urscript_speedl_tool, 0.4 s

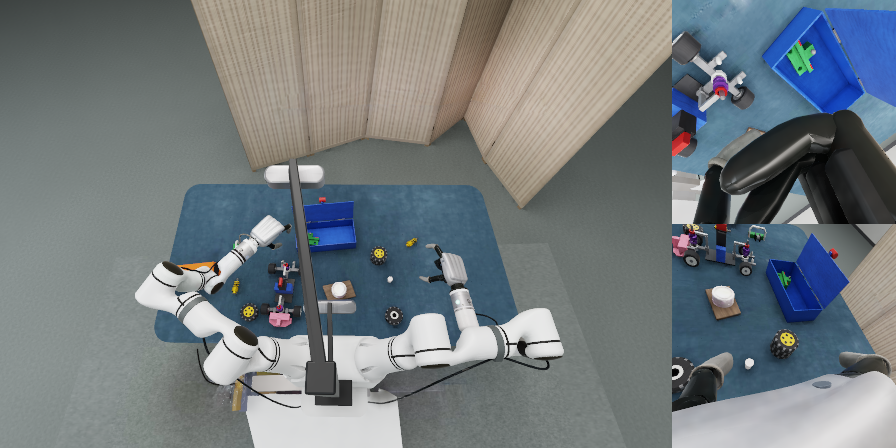R 301 1044 413, -72 55 41, 25 -34 91, 98, tips -5 66 147, -11 154 152, -14 79 81, -30 80 71, -46 83 61. L -208 1074 526, 48 87 9, 55 -38 74, 43, tips 1 86 130, 20 126 149, 18 80 81, 34 81 71, 54 79 71. Camera 1288, -1 88 48, 100 1 0

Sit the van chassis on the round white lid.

speedl(in_tool([0.000, 0.000, 0.000, 0.00, 0.00, 0.00]), a=5) # right
rq_move(0) # right
set_thumb([0.000, 0.000, 0.000]) # right
set_index([0.000, 0.000, 0.000]) # right
set_middle([0.000, 0.000, 0.000]) # right
set_ring([0.000, 0.000, 0.000]) # right
set_little([0.000, 0.000, 0.000]) # right
speedl(in_tool([-0.006, -0.117, -0.028, -0.09, -0.54, -0.47]), a=5) # left
rq_move(122) # left
set_thumb([0.000, 0.000, 0.000]) # left
set_index([0.000, 0.000, 0.000]) # left
set_middle([0.000, 0.000, 0.000]) # left
set_ring([0.000, 0.000, 0.000]) # left
set_little([0.000, 0.000, 0.000]) # left
